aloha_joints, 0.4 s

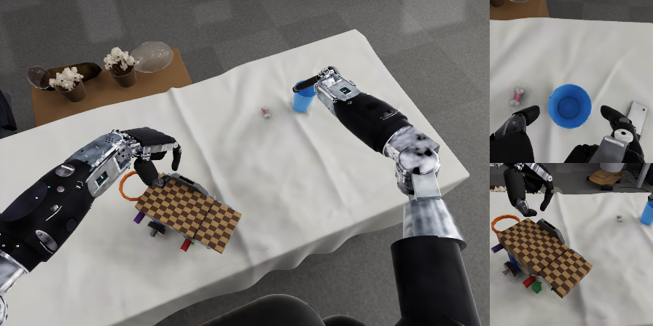R joints -79 -45 83 -34 -98 42 -35, 579 -398 108, 55 4 -84, 6 -100 0, 73, tips 28 -8 146, 18 86 142, 2 26 75, -14 30 76, -32 34 79. L joints -106 36 -103 -62 32 -8 -33, 432 21 173, -26 -22 -94, 65 -76 0, 15, tips -16 30 139, -5 68 135, 6 33 70, 22 35 69, 39 39 70. Camera 125 -7 764, 41 -18 -89, -39 -92 1
[-1.856, 0.624, -1.792, -1.077, 0.562, -0.134, -0.574, 0.14, -0.016, 0.030, 0.139, -0.005, 0.068, 0.135, 0.006, 0.033, 0.070, 0.022, 0.035, 0.069, 0.039, 0.039, 0.070, -1.370, -0.788, 1.455, -0.588, -1.711, 0.737, -0.606, 0.74, 0.028, -0.008, 0.146, 0.018, 0.086, 0.142, 0.002, 0.026, 0.075, -0.014, 0.030, 0.076, -0.032, 0.034, 0.079]

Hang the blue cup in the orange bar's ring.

[-1.857, 0.626, -1.791, -1.078, 0.563, -0.134, -0.575, 0.21, -0.016, 0.030, 0.138, -0.005, 0.068, 0.135, 0.006, 0.033, 0.070, 0.022, 0.035, 0.069, 0.039, 0.039, 0.069, -1.358, -0.744, 1.464, -0.526, -1.694, 0.718, -0.576, 0.81, 0.028, -0.007, 0.146, 0.018, 0.086, 0.142, 0.002, 0.026, 0.075, -0.014, 0.030, 0.076, -0.032, 0.034, 0.079]
